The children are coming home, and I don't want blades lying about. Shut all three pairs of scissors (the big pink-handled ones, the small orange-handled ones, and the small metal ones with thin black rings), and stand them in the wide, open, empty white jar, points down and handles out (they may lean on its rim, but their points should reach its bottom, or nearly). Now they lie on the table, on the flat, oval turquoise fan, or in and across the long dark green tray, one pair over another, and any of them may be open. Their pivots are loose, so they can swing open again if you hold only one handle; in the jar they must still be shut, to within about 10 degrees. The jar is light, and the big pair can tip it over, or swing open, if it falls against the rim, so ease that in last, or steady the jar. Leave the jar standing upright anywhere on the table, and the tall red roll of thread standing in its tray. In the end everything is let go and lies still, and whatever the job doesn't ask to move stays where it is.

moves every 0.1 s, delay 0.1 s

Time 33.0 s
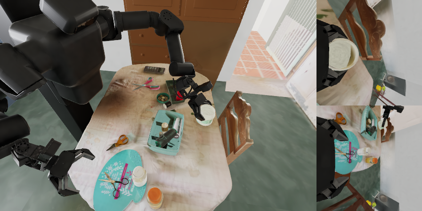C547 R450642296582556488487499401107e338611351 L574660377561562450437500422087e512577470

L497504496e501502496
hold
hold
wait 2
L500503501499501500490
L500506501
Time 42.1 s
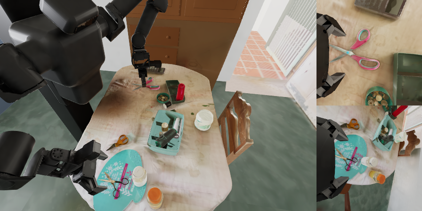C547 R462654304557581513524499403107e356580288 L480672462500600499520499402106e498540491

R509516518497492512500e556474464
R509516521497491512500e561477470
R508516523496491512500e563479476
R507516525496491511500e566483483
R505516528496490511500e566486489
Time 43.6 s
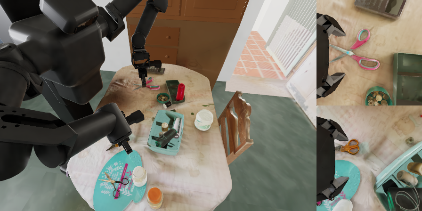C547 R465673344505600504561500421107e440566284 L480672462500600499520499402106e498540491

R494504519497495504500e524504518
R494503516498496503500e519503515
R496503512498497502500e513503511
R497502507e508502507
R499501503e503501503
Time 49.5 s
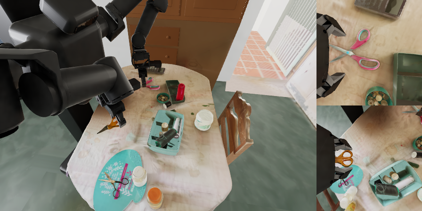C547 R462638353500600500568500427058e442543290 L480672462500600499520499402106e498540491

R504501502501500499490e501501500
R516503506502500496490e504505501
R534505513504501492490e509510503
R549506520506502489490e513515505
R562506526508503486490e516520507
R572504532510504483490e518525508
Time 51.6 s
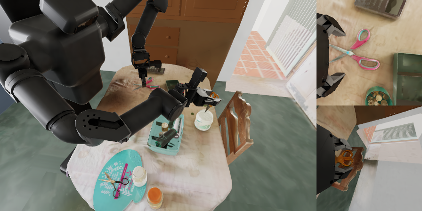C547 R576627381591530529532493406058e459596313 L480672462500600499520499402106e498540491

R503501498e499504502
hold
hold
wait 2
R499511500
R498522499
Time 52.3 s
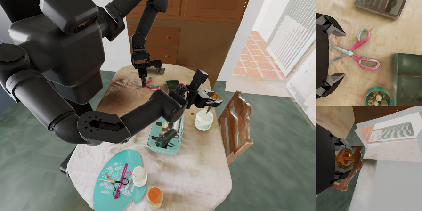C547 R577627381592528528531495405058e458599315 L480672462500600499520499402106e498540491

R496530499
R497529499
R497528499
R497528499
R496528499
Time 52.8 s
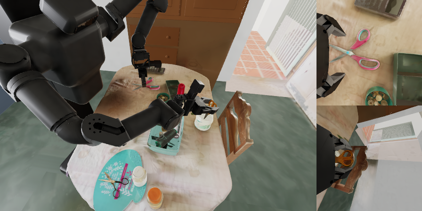C547 R576641380592529528531495405058e456605317 L480672462500600499520499402106e498540491

R496528500
R497522499
R498514500
R500508500
R499508500
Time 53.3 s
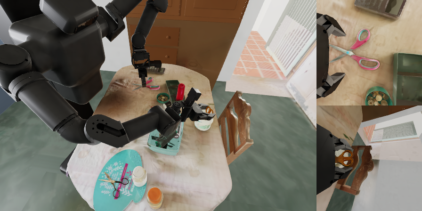C547 R575650380591529528531495405058e455608320 L480672462500600499520499402106e498540491

R499506500499500500522
R499503500499500500522
R500501501500500500519
R500501500500500500505
hold
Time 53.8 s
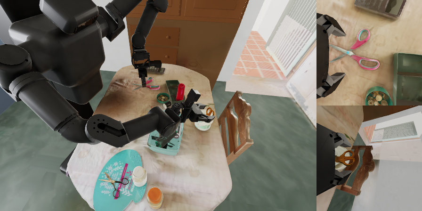C547 R574651380591529528531494405079e455609320 L480672462500600499520499402106e498540491

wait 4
R493491497
R486483495
R485467494500500499505
R486455496500500499505
R488445497500500499510
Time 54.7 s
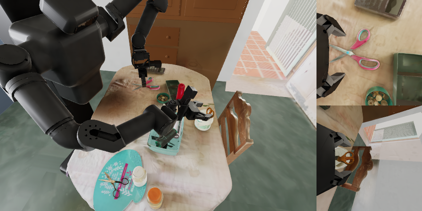C547 R568641378591529528531494405083e452605311 L480672462500600499520499402106e498540491

R489443497500500499507
R489442497500500499510
R489442497500499499507
R489441497500499499510
R489442495500500499507
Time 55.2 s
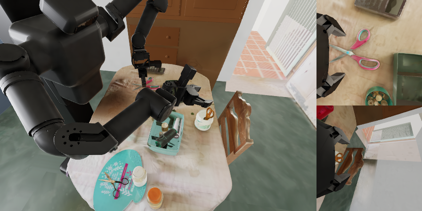C547 R562614377591530528531494405097e451594301 L480672462500600499520499402106e498540491

R489442496500500498510
R489442496500500498507
R493464498500500499505
R498485499
hold
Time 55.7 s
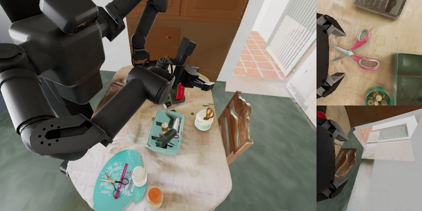C547 R558594375592528528531494405106e451585296 L480672462500600499520499402106e498540491

hold
hold
R499502499e500498499
R497508497498500502500e499494497
R493517494495500506500e498489494
R489525488493500508500e496483491
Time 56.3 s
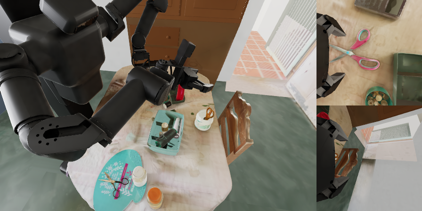C547 R557597374591532527531493405106e451583295 L480672462500600499520499402106e498540491

R486532481492500510500e494479488
R482539472492502513500e491475486
R477542462491504515500e489471485
R473544450490507517500e486469484
R468543440490509519500e482468484
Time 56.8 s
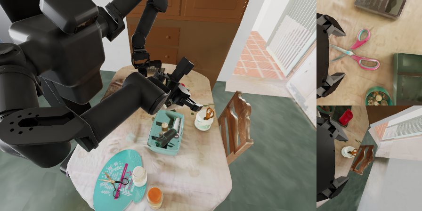C547 R546617361581556518529488405106e446572289 L480672462500600499520499402106e498540491

R461541432491511520500e478467484
R455537426493515520500e474467484
R448532424495517520500e470469485
R442527425497519519500e467472486
R438522430499520519500e466475487
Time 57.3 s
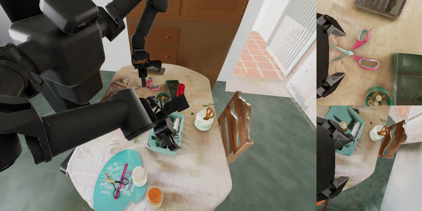C547 R519639322551586491507486401106e432555281 L480672462500600499520499402106e498540491

R436518440502521518500e465479489
R436513450504522517500e465483491
R437511461506521515500e465487492
R441509472507520513500e467490494
R447507481508518512500e470494495
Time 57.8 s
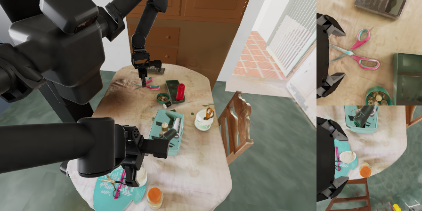C547 R486647299517598487472493404106e415547276 L480672462500600499520499402106e498540491

R455505489508516510500e474497496
R463504495508514508500e478499497
R471503500507511506500e482500498
R479502501505508505500e487500499
R488501501503504503500e493500499
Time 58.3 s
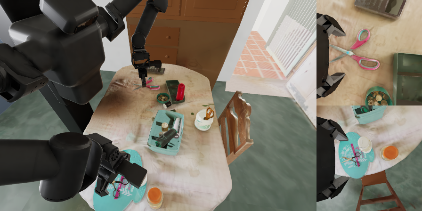C547 R468649297501600499451499413106e405546274 L480672462500600499520499402106e498540491

R496500500e497500500
hold
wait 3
R501507499e504502500
R502528497499501500500e515507500
R501551495e529514500
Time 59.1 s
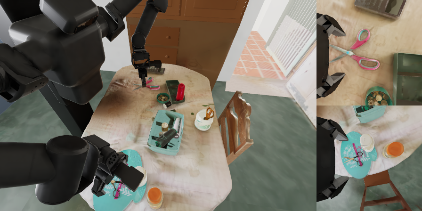C547 R468654296501600499450500414106e407548274 L480672462500600499520499402106e498540491

R496564499e535521501
R494561504500499502500e533525502
R493543506501498502500e523520502
R496520504e510509501
R500505500
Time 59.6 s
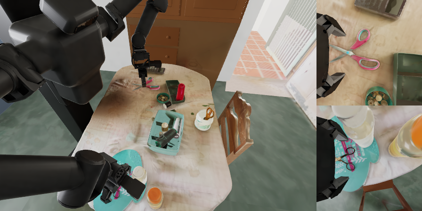C547 R466677297499600500451500413106e418556274 L480672462500600499520499402106e498540491

R502500500
hold
hold
hold
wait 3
R501503499500500499490
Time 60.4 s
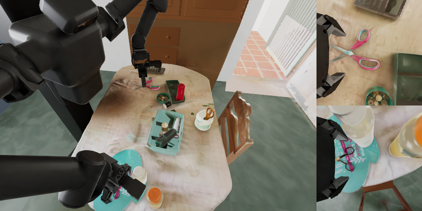C547 R467677297500600500451500413106e418556275 L480672462500600499520499402106e498540491

R501505499500500499490
R501505499500500500492
R501503499
R501503499
R500505500
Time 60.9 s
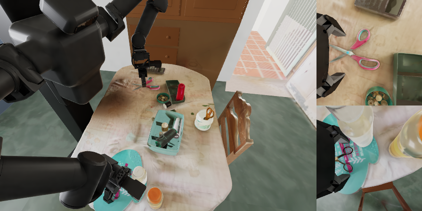C547 R467679297500600500451500413097e419557275 L480672462500600499520499402106e498540491

R500505500
R500505500
R500500500
R500500500
hold
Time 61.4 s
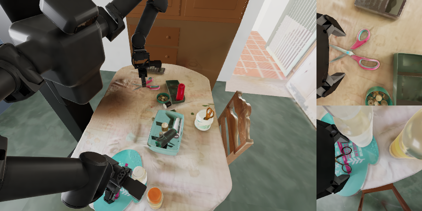C547 R467680297501600500451500413098e420557275 L480672462500600499520499402106e498540491

hold
R500498500500500500493
R499495500500500500493
R499495500500500500487
R499496500500500500491
R499496500500500500487
R498497500501500501490
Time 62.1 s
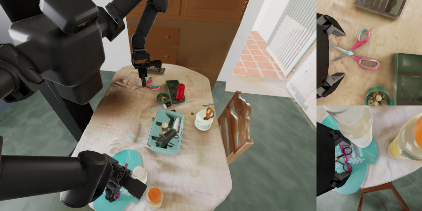C547 R468678297501600499452500413083e419557275 L480672462500600499520499402106e498540491

R499497500501500501485
R499497500500500500489
R499497501500500500482
R498497501500501500486
R498497501500501500479
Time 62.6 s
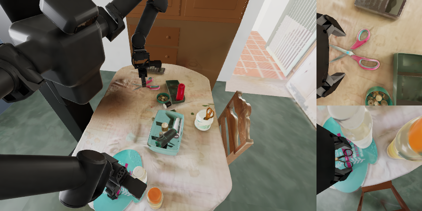C547 R468676297501600499452500412060e418556275 L480672462500600499520499402106e498540491

R498497501501500501484
R498499500501500501460
R498500500500500500460
R498500500500500500460
R498500500500500500460
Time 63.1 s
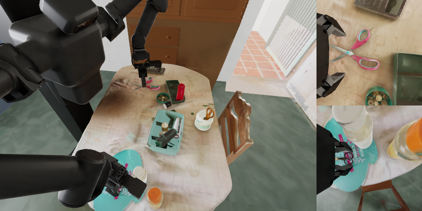C547 R468675297501600499452500412045e418555275 L480672462500600499520499402106e498540491

R499501500500500501460
hold
hold
R499495500
R499490500
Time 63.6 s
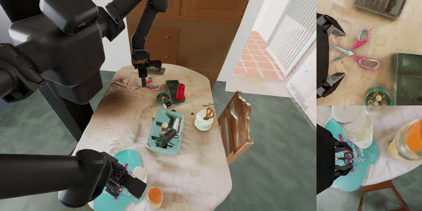C547 R467675297500600499452499412045e416554274 L480672462500600499520499402106e498540491

R501468500
R502449500
R506439499
R505439499
R505440499
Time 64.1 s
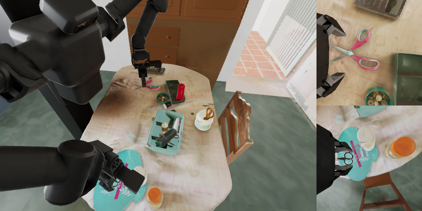C547 R466655297498600500452499412045e407548274 L480672462500600499520499402106e498540491

R505440499
R505439499
R505439499
R504464498
R504488497
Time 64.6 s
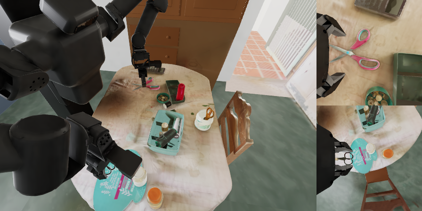C547 R467625297500600500452500412045e397540276 L480672462500600499520499402106e498540491

hold
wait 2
R502499498e499501500
R506500495497499499490e502500500
R511502491494497497490e507498501
R517502487492496497490e513495502
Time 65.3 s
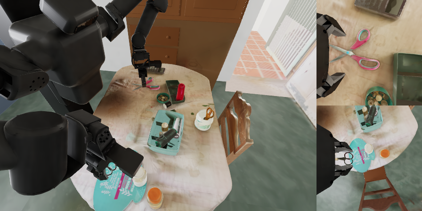C547 R469625296501600497453498412045e398539276 L480672462500600499520499402106e498540491

R524502485490494496490e519495502
R531502485488492495490e524496503
R538503488487490494490e528498503
R546503492487487493490e533501504
R553503500488485492490e537504505
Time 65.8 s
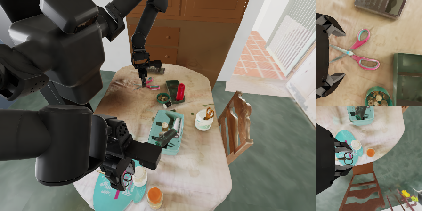C547 R484626288513596476465482408045e409538278 L480672462500600499520499402106e498540491

R560504509489484490490e540508507
R565506520490482489490e542512508
R569507533492480488490e545518510
R571508547495479487490e545524512
R570509560498479486490e544530514
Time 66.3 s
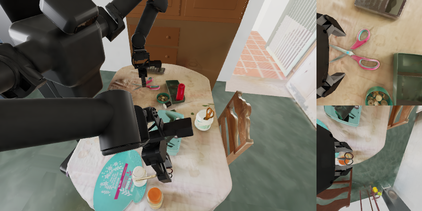C547 R522628298546583468494467406045e431545283 L480672462500600499520499402106e498540491

R567509571500479486490e542536516
R562508580503480485490e540541518
R556505586507482485490e535545520
R548502587509483485490e530548522
R541498585511486485490e525550524
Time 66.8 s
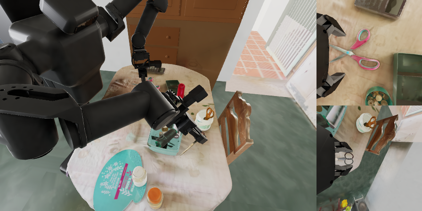C547 R554629337575565493518468407045e450565292 L480672462500600499520499402106e498540491

R534495579513489486490e519551526
R529492572514491487490e514551527
R524491560514494488490e509549527
R519491549514497489490e505546527
R516493537513500491490e501543527
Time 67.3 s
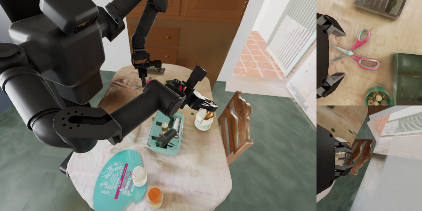C547 R569623371589543516526483405045e457588305 L480672462500600499520499402106e498540491

R514495527512501493490e498539526
R512497519511502494490e496535524
R509500511510503495490e494530521
R507502506509503497490e494525518
R506503502507503498490e494519515
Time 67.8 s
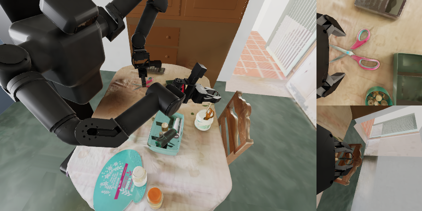C547 R574622379593530519522495403045e456604316 L480672462500600499520499402106e498540491

R504502501505502498490e496514511
R502502501503501499490e497508507
Re499503503
hold
hold
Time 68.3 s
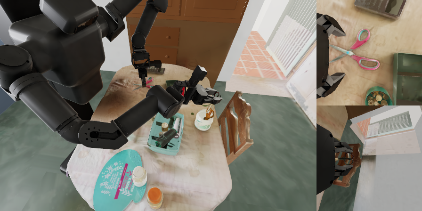C547 R576623380594527519519500402045e454610320 L480672462500600499520499402106e498540491

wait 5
R498511500
R496522500
R494531500
R495530498
R495529498e496504499
R495529498e497503499
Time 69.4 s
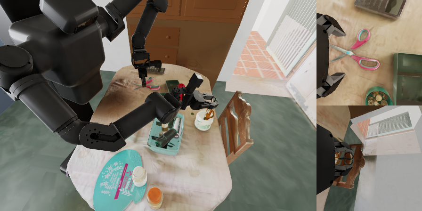C547 R574633380594527519520501402045e451613321 L480672462500600499520499402106e498540491

R495529498
R495529498
R496524499
R497516500
R498509500
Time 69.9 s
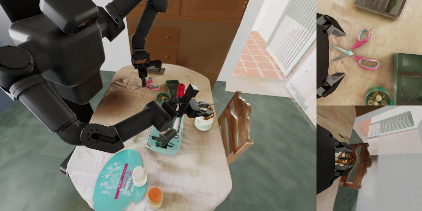C547 R572645379594527519519500402045e449616322 L480672462500600499520499402106e498540491

R498509501
R499506501500501500523e502497499
R499502501500500500523e503496498
R500499500499500500520
R501500498499500500506
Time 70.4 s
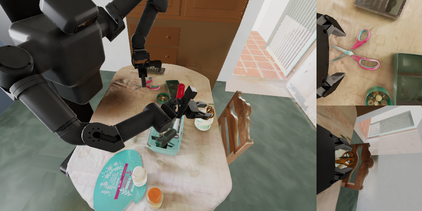C547 R572648380594527519519501402064e450616323 L480672462500600499520499402106e498540491

hold
hold
hold
hold
hold
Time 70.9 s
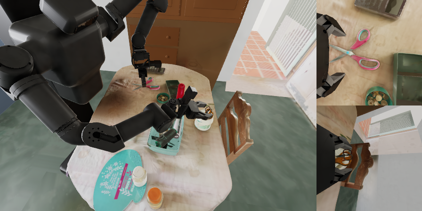C547 R572648380595527518519500402066e449616321 L480672462500600499520499402106e498540491

R493493498
R486485497
R486471497501500500511
R488461498501500500511
R491451498500500499522
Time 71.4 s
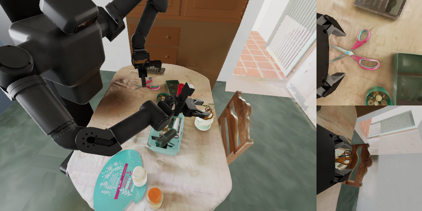C547 R566638378594528518519500402076e448613315 L480672462500600499520499402106e498540491

R491448499500500499517
R492446499501500499525
R492447498501499499517
R496467498500500498510
R499487499
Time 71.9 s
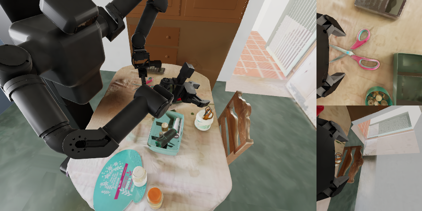C547 R563617378594528518519500402106e449607309 L480672462500600499520499402106e498540491

Re501496498
Re501496497
hold
hold
hold
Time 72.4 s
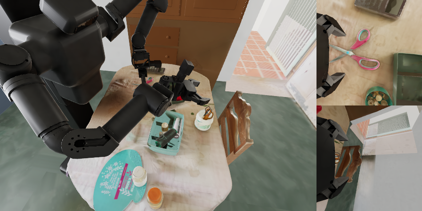C547 R562615378595527518519500402107e450606308 L480672462500600499520499402106e498540491

hold
hold
hold
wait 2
R498502495497500499500e498498495
R490510482491500497500e490496484
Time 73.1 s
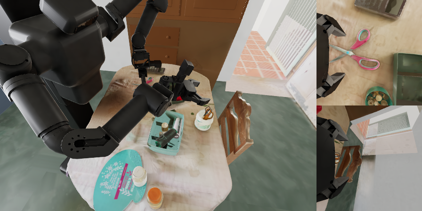C547 R562616377595527518519499402107e448605306 L480672462500600499520499402106e498540491

R478518468483500494500e479493471
R465526458478500493500e469490462
R454529457477499493500e462487459
R448528459479498494500e458485461
R447524466483497496500e459484467
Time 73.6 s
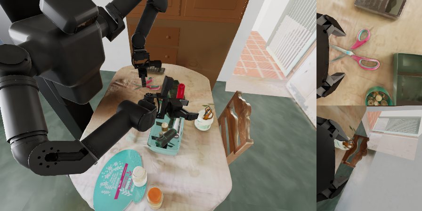C547 R547626358598519510516465408107e436601292 L480672462500600499520499402106e498540491

R455518475488497498500e465486475
R471511486493498499500e478491486
R488503496e492496495
R497500501
hold
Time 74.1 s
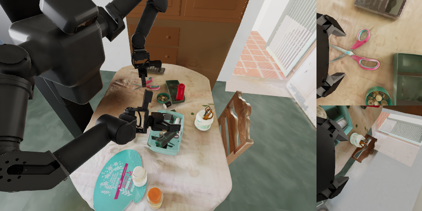C547 R531632349598518510517451415107e423596282 L480672462500600499520499402106e498540491

hold
hold
L500501501500501500476
L499503502500502500475
L499504503500502500481
L499503502
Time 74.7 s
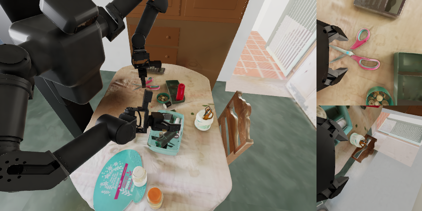C547 R531632349598518510517450415107e423596282 L480672462500600499518499402083e498541490

L499503502500501500476
L499504502500502499476
L499505502500502499483
L498504502e498505506
L500504501e496505508
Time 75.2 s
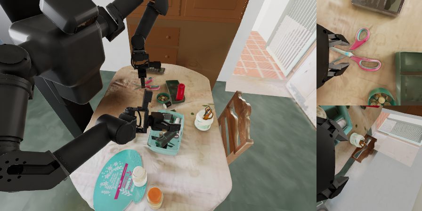C547 R531632349598517510517450415107e423596282 L479674463501600499515499401058e499543490

L500504501
L500504500
L500503500
L501504499
L501505499
